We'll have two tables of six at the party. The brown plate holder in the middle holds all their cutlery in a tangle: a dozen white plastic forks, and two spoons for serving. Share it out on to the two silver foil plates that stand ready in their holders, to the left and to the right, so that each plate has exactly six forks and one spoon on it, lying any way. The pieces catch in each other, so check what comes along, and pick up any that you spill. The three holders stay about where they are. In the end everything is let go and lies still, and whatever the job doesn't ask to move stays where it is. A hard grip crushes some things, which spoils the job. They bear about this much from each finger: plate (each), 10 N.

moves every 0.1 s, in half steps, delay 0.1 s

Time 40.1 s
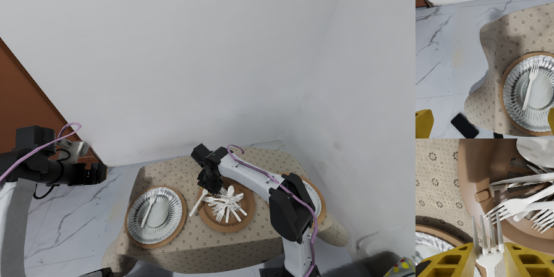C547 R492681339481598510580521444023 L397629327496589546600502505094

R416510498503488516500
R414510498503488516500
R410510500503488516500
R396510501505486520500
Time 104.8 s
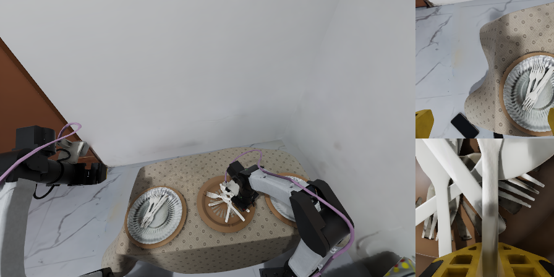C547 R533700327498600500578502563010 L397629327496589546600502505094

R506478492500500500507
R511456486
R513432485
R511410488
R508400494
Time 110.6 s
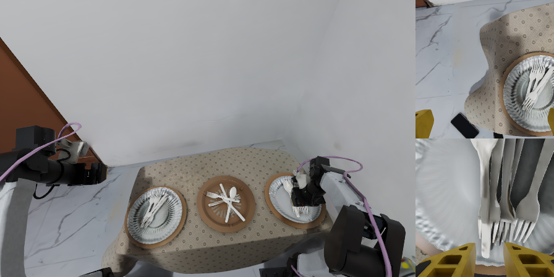C547 R591689324498600509600502499022 L397629327496589546600502505094

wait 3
R494498506500494500500
R477496519500482498500
R448490536498462498500
R416482552498440498500
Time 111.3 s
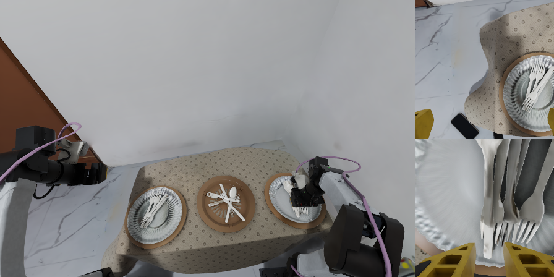C547 R588690325497600508600502506022 L397629327496589546600502505094

R387472565498422496500
R365468560498410496500
R346470545496402494500
R337472525494400494500
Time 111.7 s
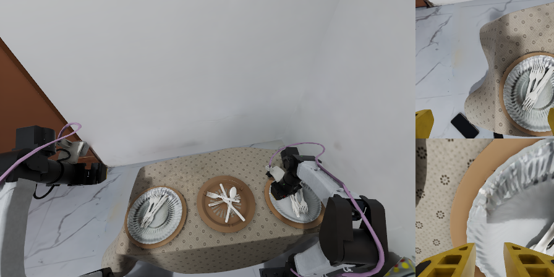C547 R565687335495600506586502550022 L397629327496589546600502505094

R336474507492402492500
R346476491494408490500
R369480480494420490500
R401482474496436490500
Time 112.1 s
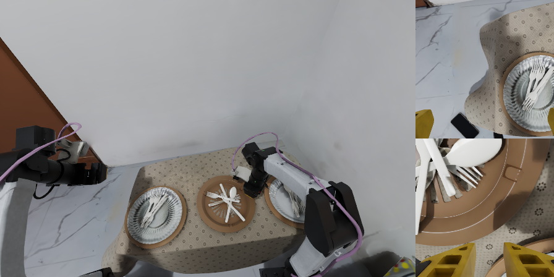C547 R537684336495600500549502587022 L397629327496589546600502505094

R439486479496456492500
R476488489498476494500
R496490498500490494500
R504490502500496494500
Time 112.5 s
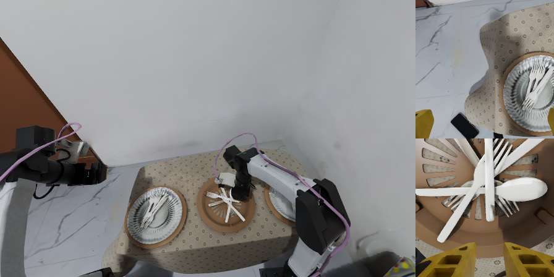C547 R529684333496600498534503594022 L397629327496589546600502505094

R504490502
R502490504
R502490504
R500492502
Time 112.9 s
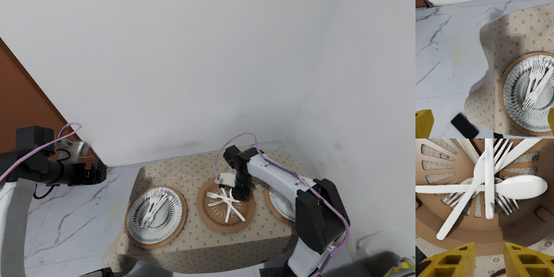C547 R529683333497600498533503594022 L397629327496589546600502505094

R500496500
hold
hold
hold
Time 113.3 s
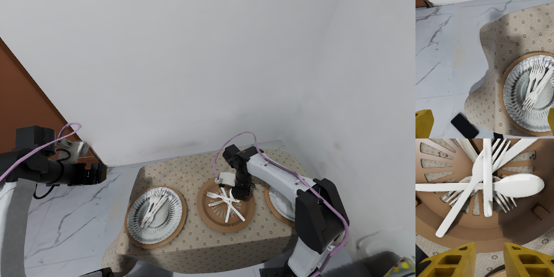C547 R529683333499600498532502595022 L397629327496589546600502505094

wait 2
R490528504500502502508
R482558505500502502508
R476584507500504502505
R482572503
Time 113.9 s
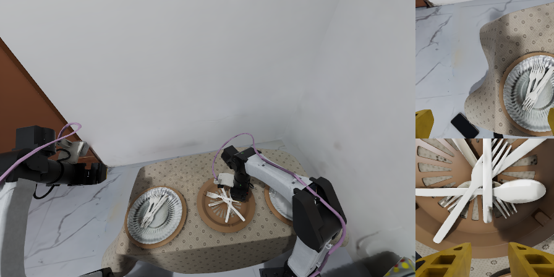C547 R528688333500600497531503595030 L397629327496589546600502505094

R488558505504506502500
R492546508506506504500
R496544504506504504500
R498546502
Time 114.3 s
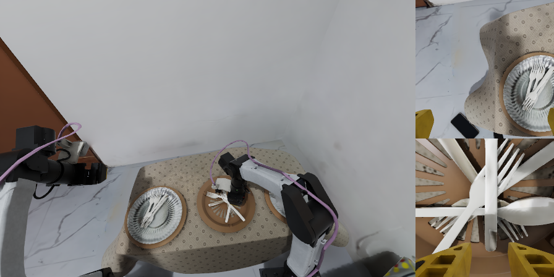C547 R527696333499600497532503595030 L397629327496589546600502505094

R498538502
R498528502
R498518502
R500514498
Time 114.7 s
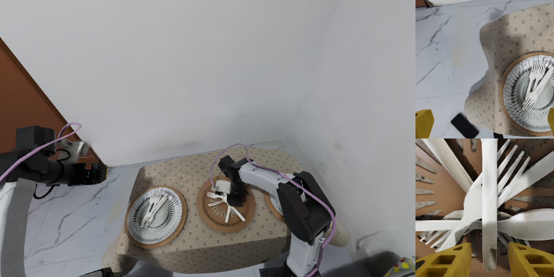C547 R526699334499600499532502595030 L397629327496589546600502505094

R502512496500504500495
R502512494498504500495
R502512494498504500494
R502510494498504500494
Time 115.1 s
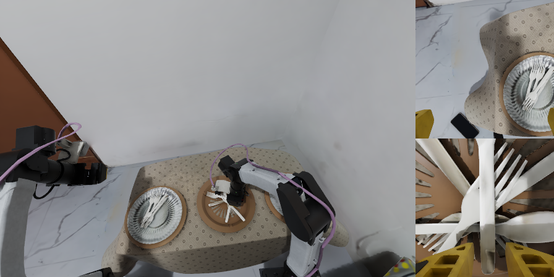C547 R526700334498600499532501595025 L397629327496589546600502505094

R502506496498502500494
R500502498500502500494
R498502500500500500494
R500500500500500500494
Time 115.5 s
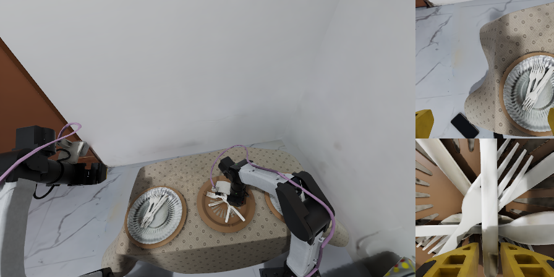C547 R526701334499600499534502594015 L397629327496589546600502505094

R500500500500500500495
R500500500500500500495
R500500500500500500495
R500500500500500500495
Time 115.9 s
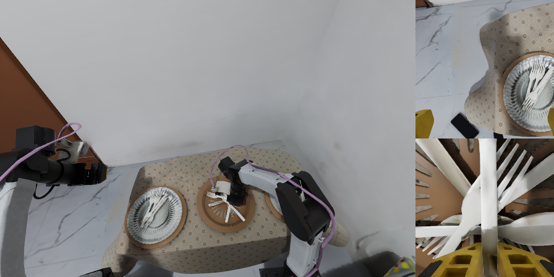C547 R526701334499600499534502594010 L397629327496589546600502505094

R500500500500500500495
R500500500500500500507
R508478498
R516456497
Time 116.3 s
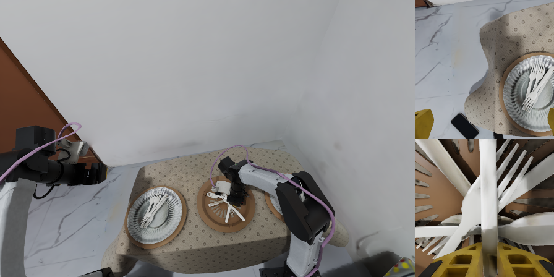C547 R526701334499600499534502594010 L397629327496589546600502505094

R518430495
R514406499502498502500
R512388507506496504500
R514388505504496504500
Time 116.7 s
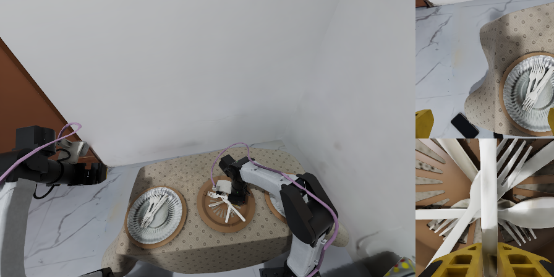C547 R527693333499600498533502594010 L397629327496589546600502505094

R516420497
R516448491
R512470491
R510474496
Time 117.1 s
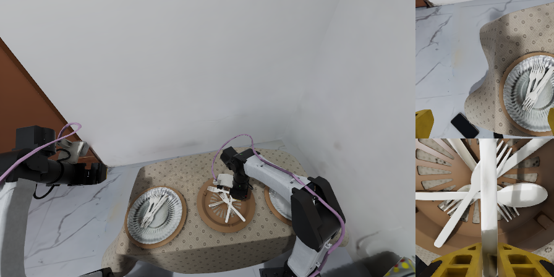C547 R528686333499600498533503595010 L397629327496589546600502505094

R506474502
R504474504
R502476504
R500480504
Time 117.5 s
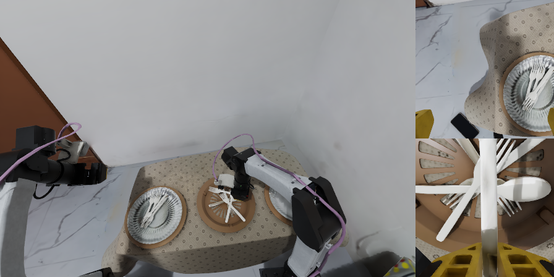C547 R529684333499600497532503595010 L397629327496589546600502505094

R498490502
hold
hold
hold
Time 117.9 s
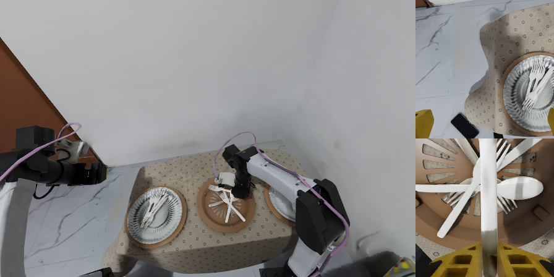C547 R529682333498600498532502595010 L397629327496589546600502505094

R470504501504486502500
R440506501508472504500
R438506503508472504500
R420510504510464504500
R416518508510462504500
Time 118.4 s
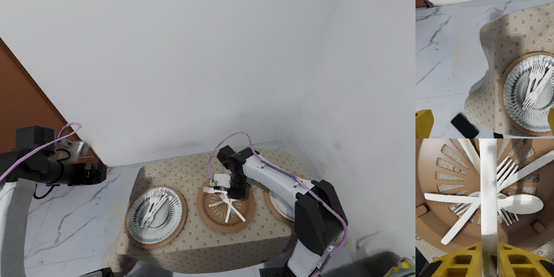C547 R523681332496600501521500598010 L397629327496589546600502505094

R428520507508468504500
R424520507508464504500
R420518508510462504500
R426518509508466504500
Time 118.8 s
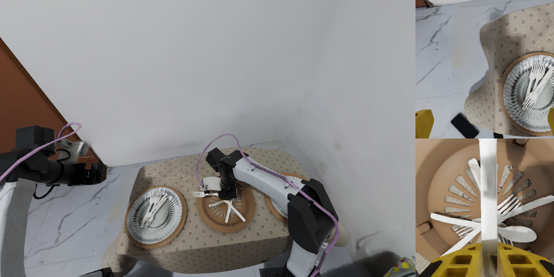C547 R512682333493600504504496600010 L397629327496589546600502505094

R418520506510464504500
R416520506510462506500
R426518507510466504500
R418520506510464506500
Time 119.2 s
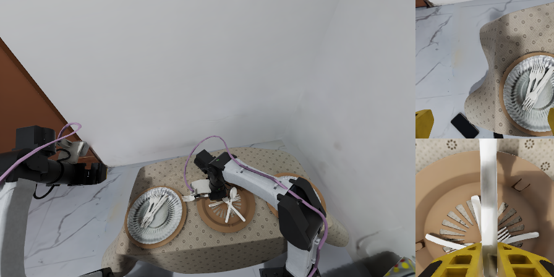C547 R500682333489599507486492599010 L397629327496589546600502505094

R414522506510460506500
R424520507508466504500
R418522502508462504500
R412522500510460506500
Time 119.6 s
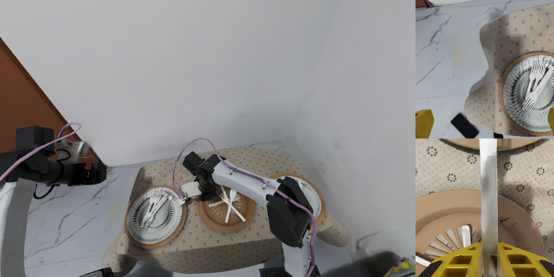C547 R488683334484598509468486594010 L397629327496589546600502505094

R424522501508466504500
R418524498508462506500
R412524500510460506500
R424522501508466504500
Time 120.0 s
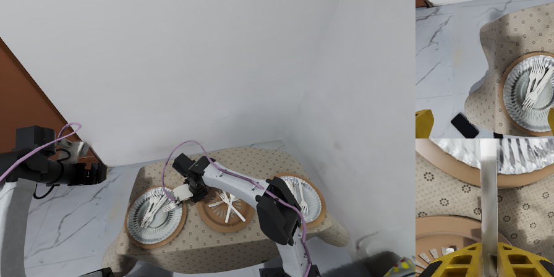C547 R479683334480598510454482587010 L397629327496589546600502505094

R416524496508462504500
R410526494508458504500
R424526495508464504500
R422536491506462504500
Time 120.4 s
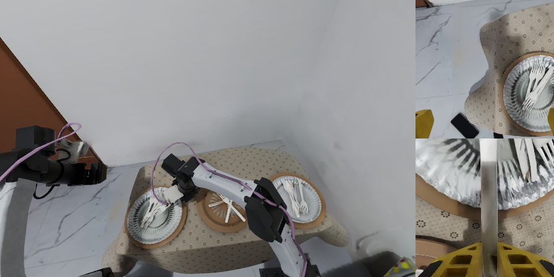C547 R466683335475596511440475576010 L397629327496589546600502505094

R418542490508458502500
R426538495506464504500
R432560491508462502500
R438576489508458504500
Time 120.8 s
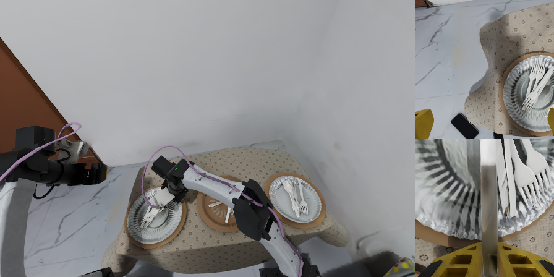C547 R455686334470595509426471561010 L397629327496589546600502505094

R444570494508464504500
R454568494506476504500
R466558495504486504500
R472548495502492504500
